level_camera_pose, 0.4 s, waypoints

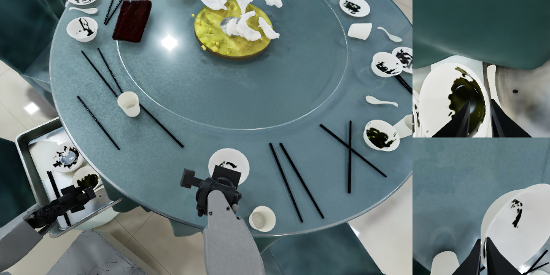R 84 637 140, 19 93 33, 27 -37 89, 6. L -433 996 191, 29 77 57, 40 44 -81, 23. Camera 737, 5 91 40, 100 -5 0
R521659285519593533527463589006 L392749298529577557540544419023

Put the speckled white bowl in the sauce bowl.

R491657291504595531475471593000 L388737291529578555539543419024
